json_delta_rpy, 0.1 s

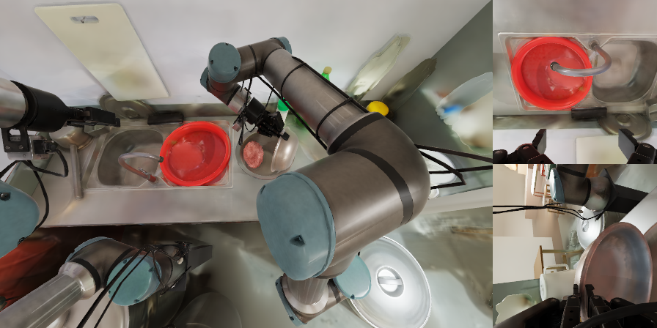R 416 -151 296, -45 -79 -42, 21 36 -91, 10. L 381 360 430, 48 0 -88, 0 100 0, 87. Camera 102 -9 776, 41 -1 -91, -2 -100 0

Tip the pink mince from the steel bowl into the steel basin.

{"right": {"position": {"x": 0.5, "y": 0.7, "z": 0.1}, "rotation": {"roll": -1.7, "pitch": 0.9, "yaw": -0.2}, "grip": 0.00}}
